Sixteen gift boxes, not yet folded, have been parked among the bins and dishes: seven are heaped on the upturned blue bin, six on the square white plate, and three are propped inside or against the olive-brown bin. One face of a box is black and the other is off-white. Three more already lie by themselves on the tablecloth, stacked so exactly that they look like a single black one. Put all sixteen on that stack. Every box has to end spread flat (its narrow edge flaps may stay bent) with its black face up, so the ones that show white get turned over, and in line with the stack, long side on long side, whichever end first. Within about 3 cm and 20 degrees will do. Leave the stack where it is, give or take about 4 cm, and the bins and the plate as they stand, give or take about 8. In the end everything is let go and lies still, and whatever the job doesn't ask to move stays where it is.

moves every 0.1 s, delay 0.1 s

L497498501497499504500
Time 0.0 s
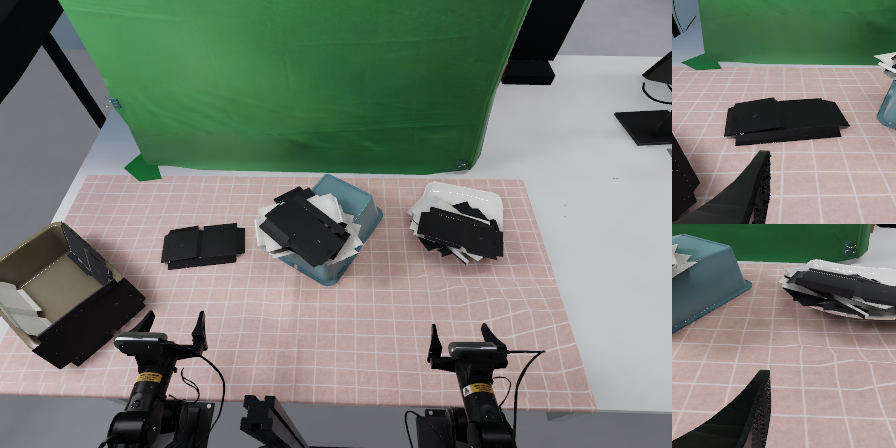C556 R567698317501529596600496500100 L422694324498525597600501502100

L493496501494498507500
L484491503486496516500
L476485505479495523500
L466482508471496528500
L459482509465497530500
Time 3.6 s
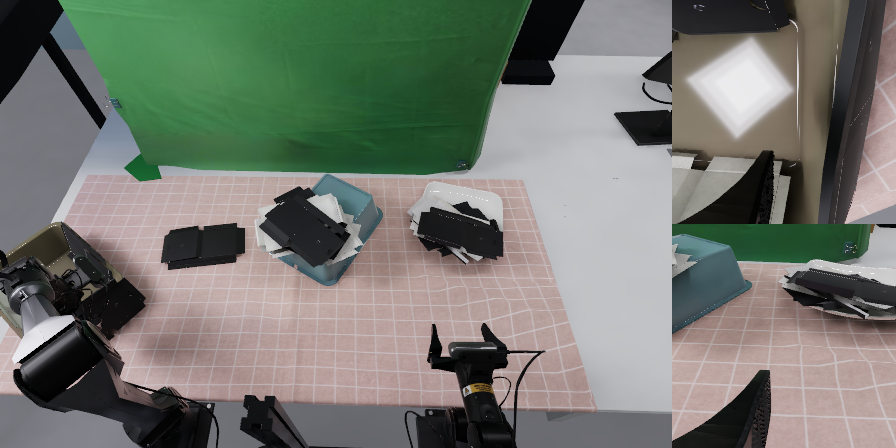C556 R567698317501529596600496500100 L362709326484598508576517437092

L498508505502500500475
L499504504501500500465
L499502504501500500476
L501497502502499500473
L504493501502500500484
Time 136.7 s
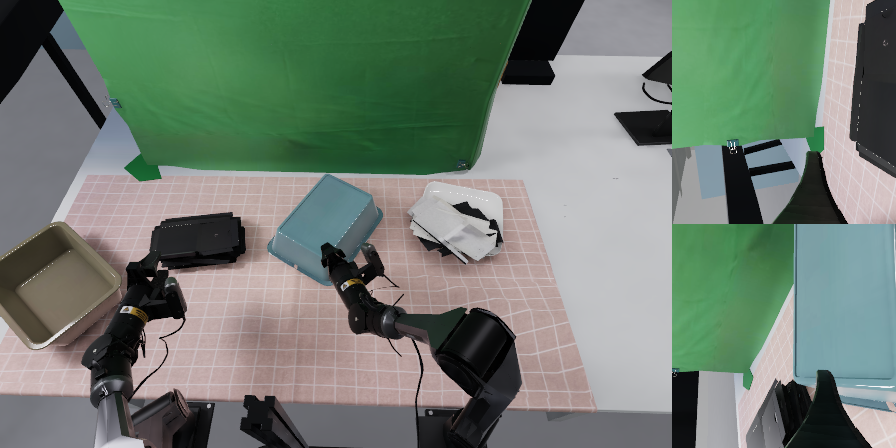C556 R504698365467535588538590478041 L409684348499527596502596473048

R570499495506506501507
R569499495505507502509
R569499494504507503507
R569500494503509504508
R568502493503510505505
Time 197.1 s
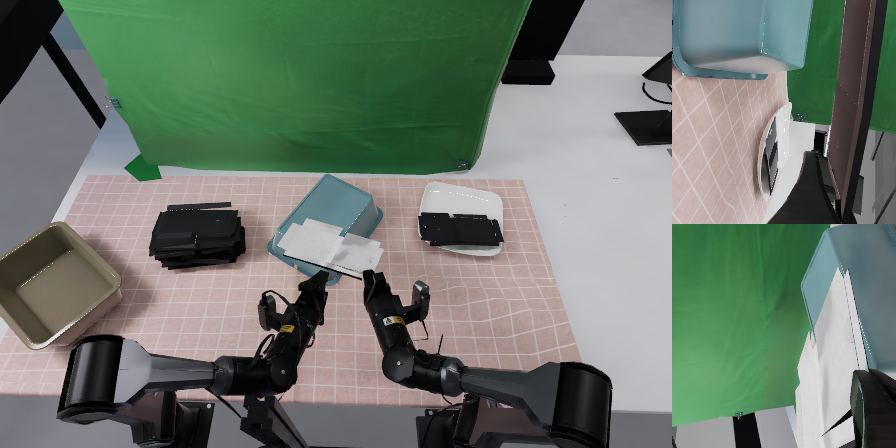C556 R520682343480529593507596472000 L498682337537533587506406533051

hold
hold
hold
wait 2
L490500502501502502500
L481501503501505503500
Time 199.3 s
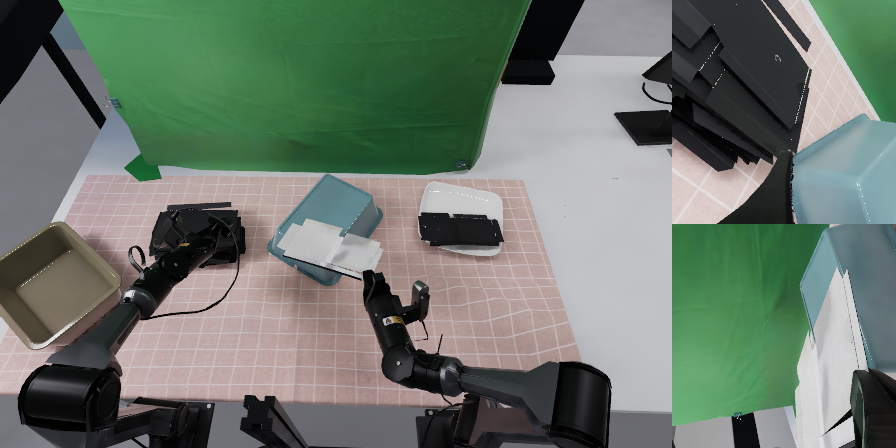C556 R520682343480530593508596471000 L432693378516567573566438542079

L468518553484520515500
L471519554484522518500
L471520554485522520500
L470520553486521522500
L469520553487520524500
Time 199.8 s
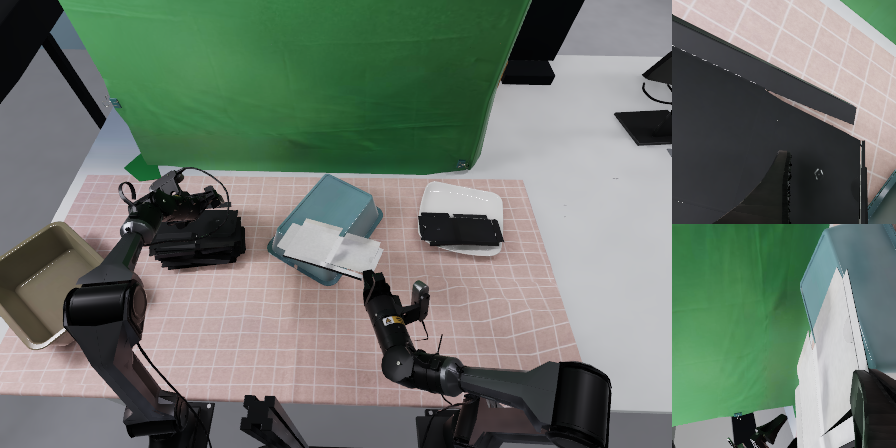C556 R520682343480529593507596471000 L420703404515583553590467528079

L470520550489516525500
L471520547491513525500
L480523532493508518500
L490527518494505511500
L498526504495502504500
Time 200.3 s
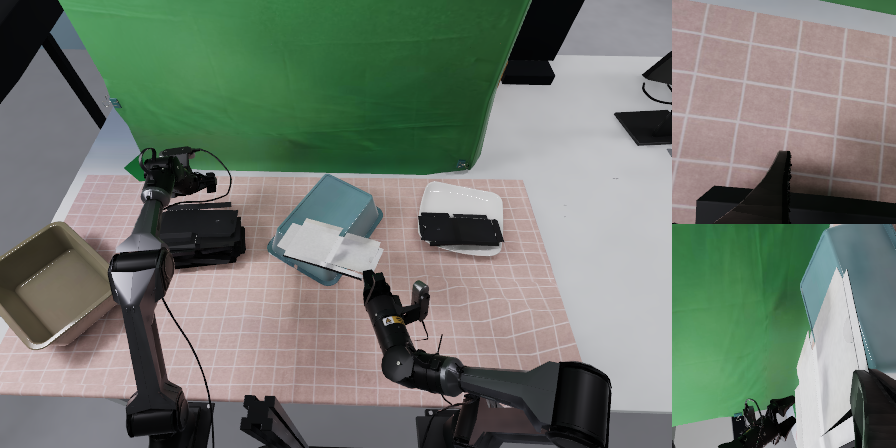C556 R520682343480529593507596471000 L409713422497590543599497513079

L502521498496501501500
L503511491496500500500
L503505486497500499500
L503501483496500498500
L503494483497500498500
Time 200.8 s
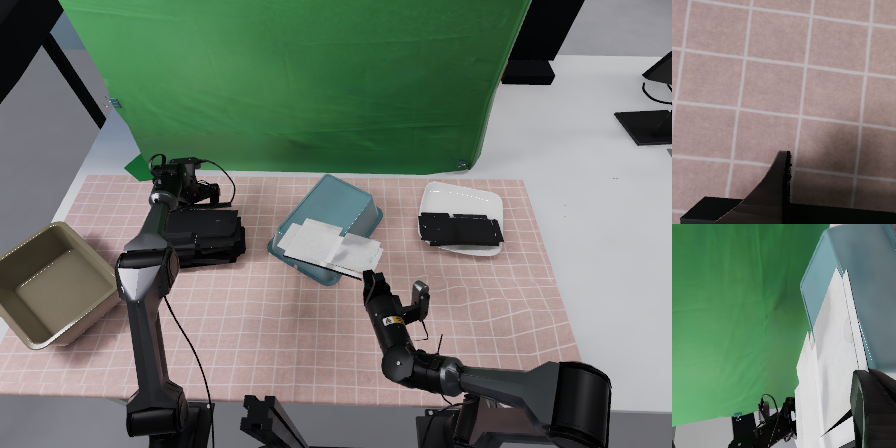C556 R520682343480529593507596471000 L408723418495594535599501511079

L502491484498500498500
L502492482497499498500
L503494485497499498500
L502494488498499498500
L502494491
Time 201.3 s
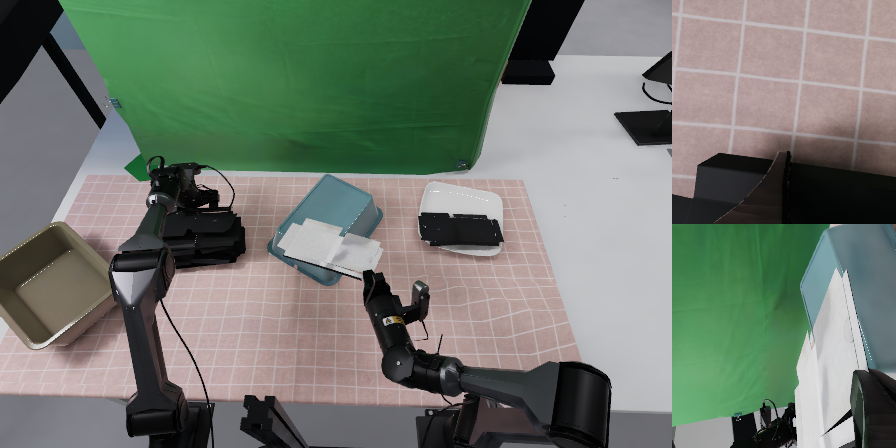C556 R520682343480529593507596471000 L409722413496595532599501510079

L501494494
L501494496
L501494497
L501494497
L501494497
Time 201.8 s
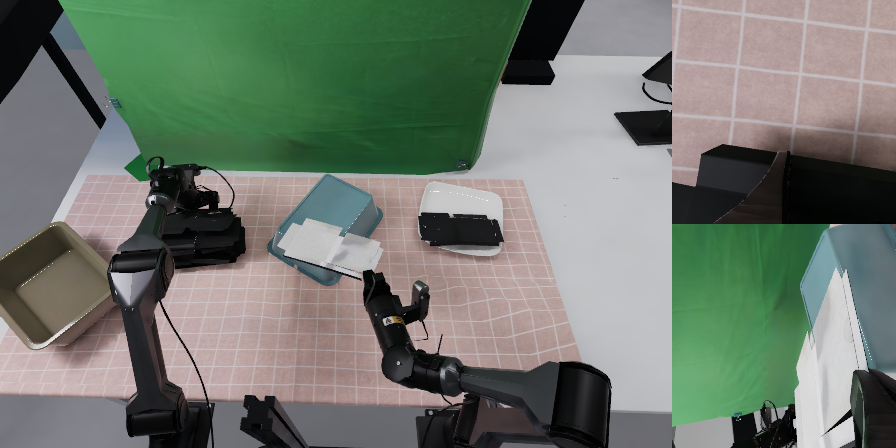C556 R520682343480529593507596471000 L409722412496595531599501510079

L501495497
L501497497
L501500497
hold
hold
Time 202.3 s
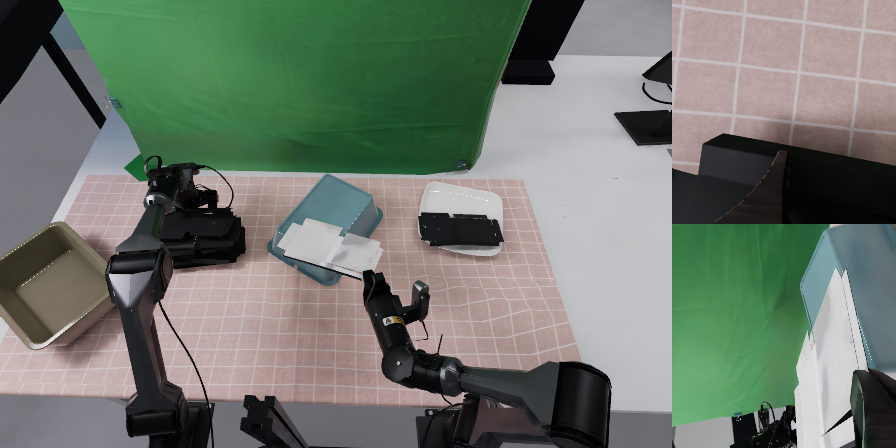C556 R520682343480529593507596471000 L409721411496595531599500511079

hold
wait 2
L500497500
L500495500
L500488499
L500483500
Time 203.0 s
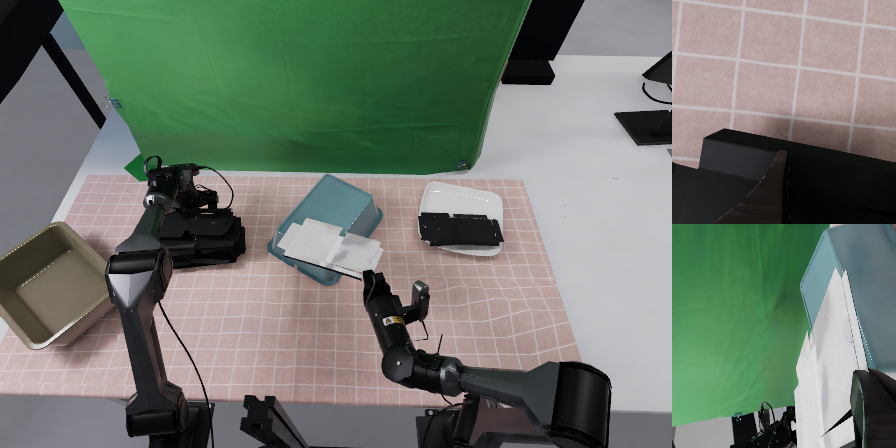C556 R520682343480529593507596471000 L409720410497595530599500511079

L500474500
L500469499
L506466489504498495500
L512464481506495490500
L523469468509490482500
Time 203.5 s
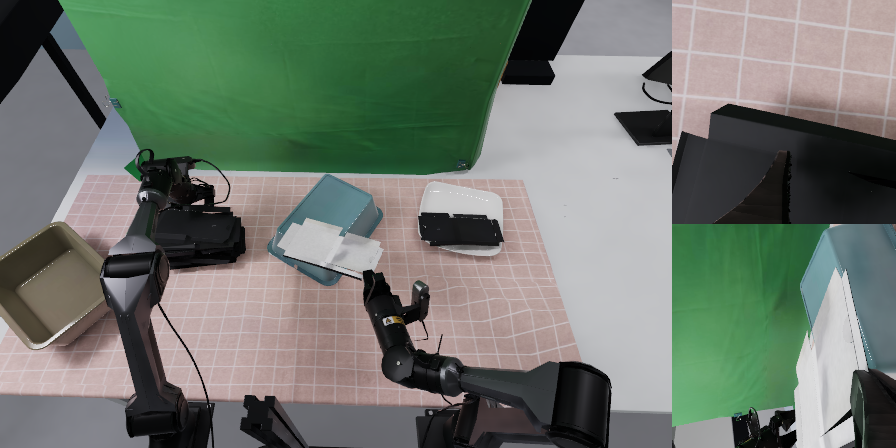C556 R520682343480529593507596471000 L411709406501595531599496512079

L532474461513485477500
L536477458517481475500
L537477458519478475500
L536475459521477477500
L537475459521477478500
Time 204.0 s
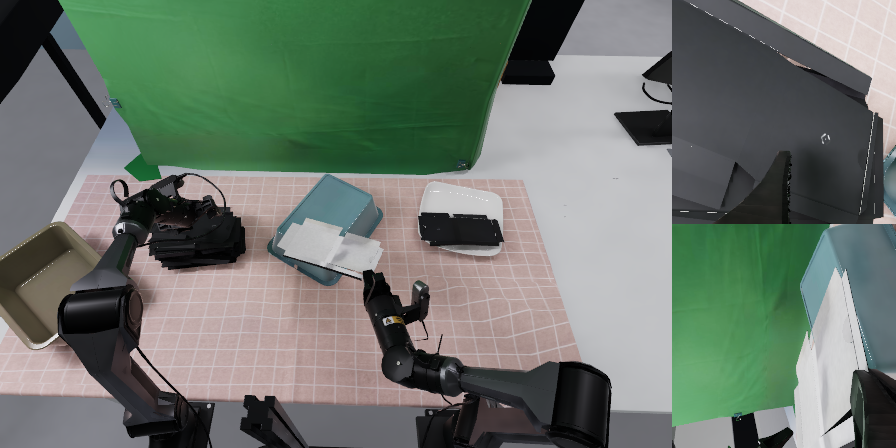C556 R520682343480529593507596471000 L425699385520584550586460532079

L541477461520479480500
L544479462519481481500
L546481464517484481489
L547482465516487481489
L548483466515491480487
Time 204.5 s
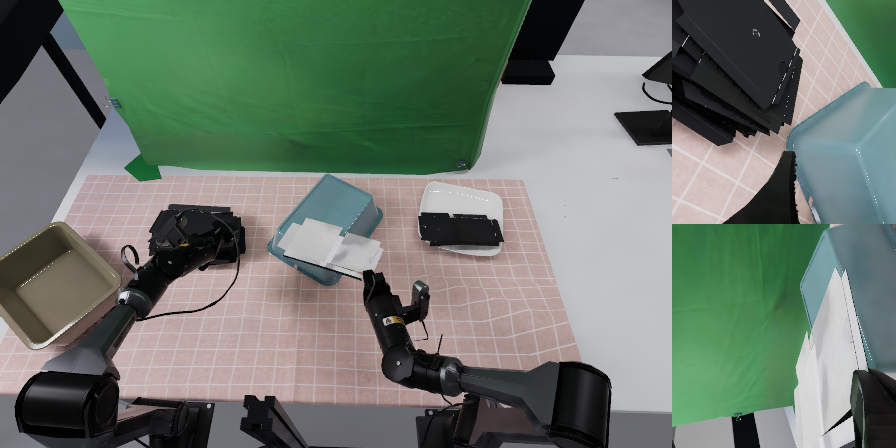C556 R520682343480529593507596471000 L444690367526563573562431537069

L548483465514493478492
L548483465512496476489
L549483464511499474492
L552485467507500476493
L554486471505501479500
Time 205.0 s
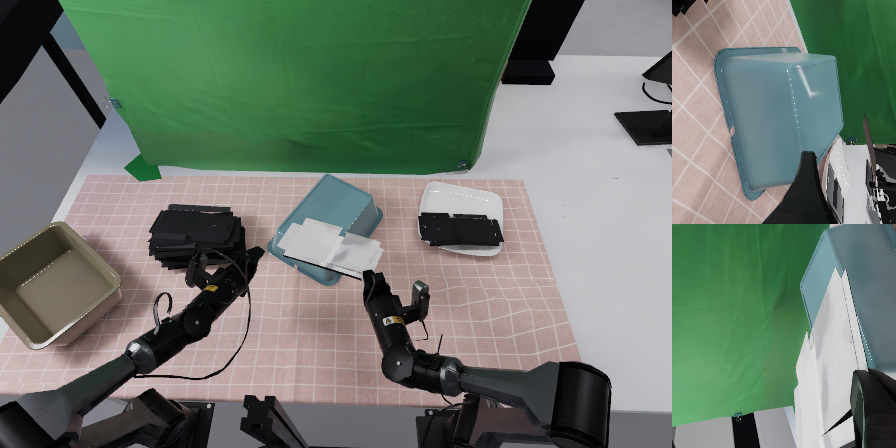C556 R520682343480529593507596471000 L466685350541542581535411528052

L556490476502498483500
L558497480499495486500
L560498483498491489500
L560496484498487490500
L547496488499487493500
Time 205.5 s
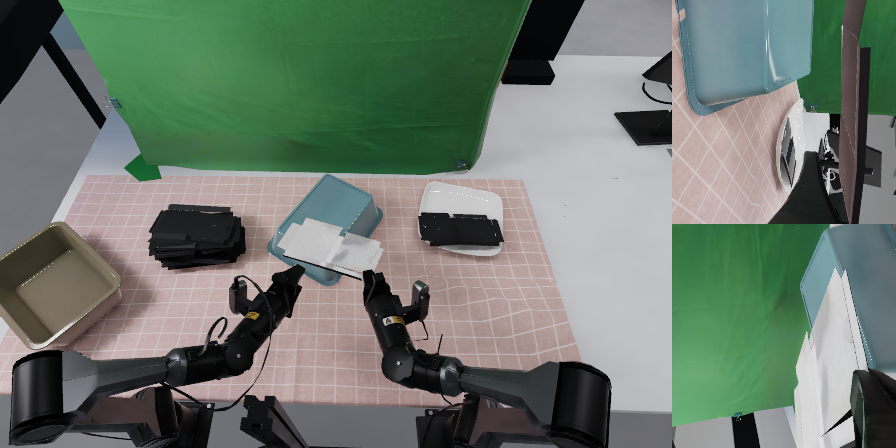C556 R520682343480529593507596471000 L488683340545535582516406531051

L534497491500488495500
L518498496501492498500
L509498498502496499500
L504498500
L503498500
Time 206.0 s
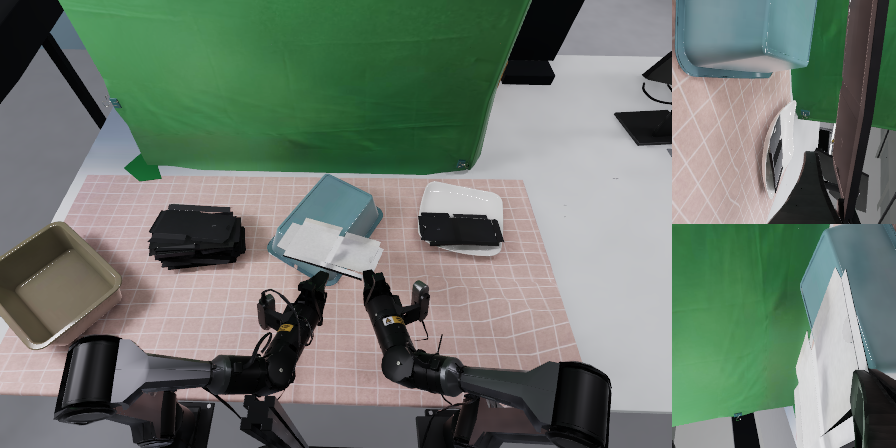C556 R520682343480529593507596471000 L498682337538534586507406534051

L503498500
L504499500
L503498500
L503498500
L502498500
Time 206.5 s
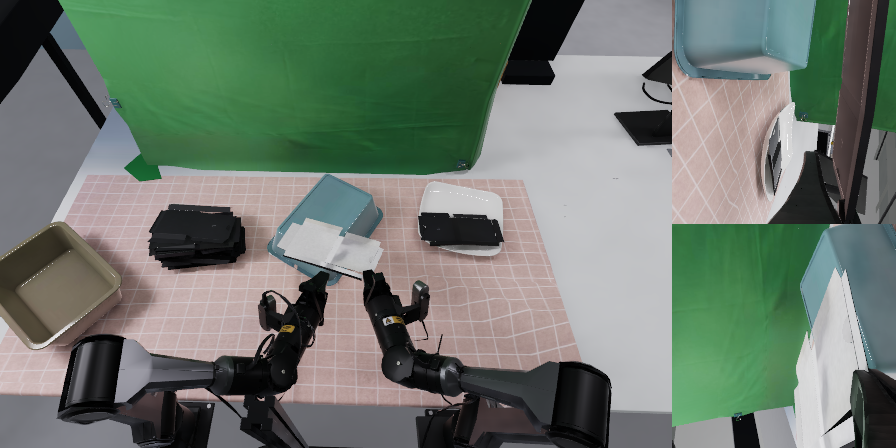C556 R520682343480529593507596471000 L498683337537534587507406534051

L502498500
L501499500
hold
hold
hold
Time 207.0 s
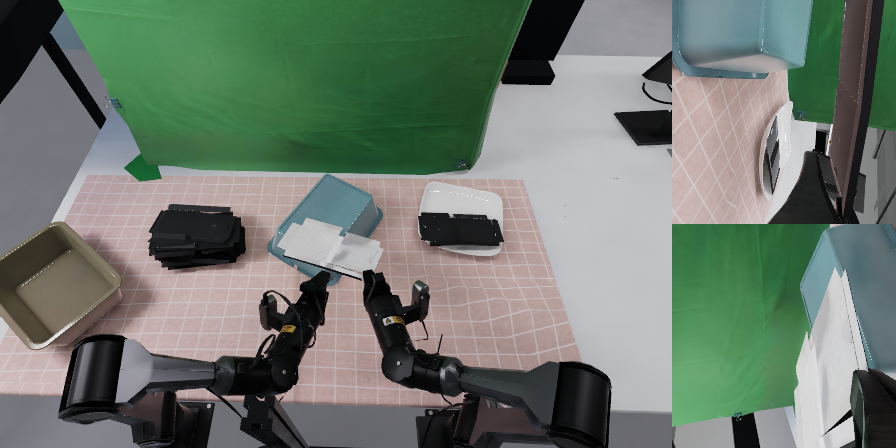C556 R520682343480529593507596471000 L499682337537533587507406533051

hold
L501501506501500500500
L503501511503499499500
L507502520505499498500
L509501529506499497500
L509502532505499497500
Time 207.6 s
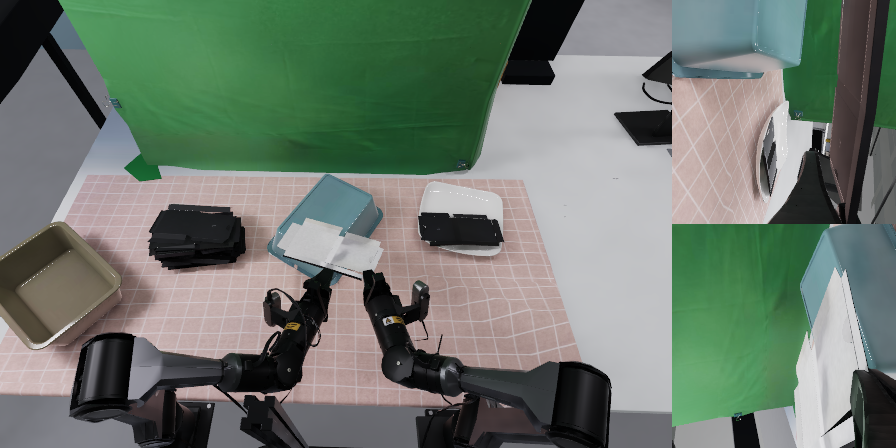C556 R520682343480529593507596471000 L501683340537529588507405529051

L510503532503500498500
L509504525
L507505518
L504504510499500500474
L502503505499500500474
